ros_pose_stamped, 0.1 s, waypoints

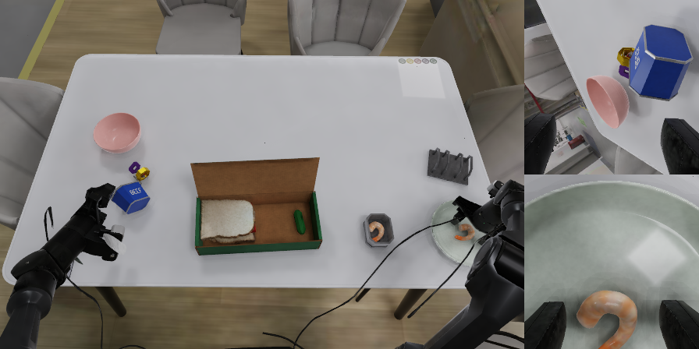R 322 -543 23, 8 -9 -99, -75 -66 0, 59. L 341 336 158, 84 -15 -52, -41 44 -80, 67. Camera -3 -5 896, 49 -1 -87, -1 -100 1
right_pose: {position: {x: 0.3222, y: -0.5434, z: 0.0232}, orientation: {x: 0.911, y: -0.409, z: 0.053, w: 0.025}}
right_gripper: {position: 0.0591}
left_pose: {position: {x: 0.3414, y: 0.3356, z: 0.1577}, orientation: {x: -0.427, y: 0.759, z: -0.312, w: 0.379}}
left_gripper: {position: 0.0672}

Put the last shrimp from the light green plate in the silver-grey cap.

right_pose: {position: {x: 0.3234, y: -0.5409, z: 0.0206}, orientation: {x: 0.912, y: -0.407, z: 0.050, w: 0.024}}
right_gripper: {position: 0.0512}
left_pose: {position: {x: 0.3408, y: 0.3350, z: 0.1577}, orientation: {x: -0.432, y: 0.756, z: -0.313, w: 0.379}}
left_gripper: {position: 0.0677}
